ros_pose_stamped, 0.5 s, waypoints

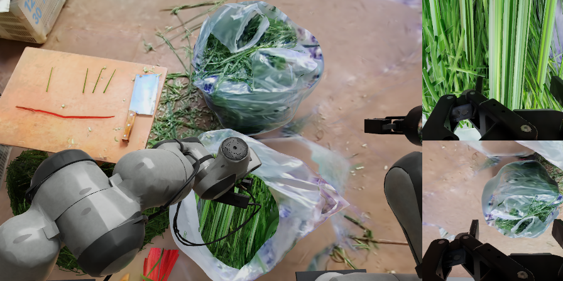R 351 -433 791, 48 2 -88, -2 100 1, 88. L 357 -114 316, 0 0 -100, 29 96 0, 82. Camera 38 -48 1460, 39 -1 -92, -3 -100 -1
right_pose: {position: {x: 0.3511, y: -0.4332, z: 0.7910}, orientation: {x: -0.009, y: 0.969, z: 0.008, w: 0.245}}
right_gripper: {position: 0.0876}
left_pose: {position: {x: 0.3570, y: -0.1137, z: 0.3164}, orientation: {x: -0.144, y: -0.990, z: -0.002, w: 0.002}}
left_gripper: {position: 0.0819}

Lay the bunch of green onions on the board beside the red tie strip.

left_pose: {position: {x: 0.3551, y: -0.1186, z: 0.2413}, orientation: {x: -0.144, y: -0.990, z: -0.001, w: 0.001}}
left_gripper: {position: 0.0824}
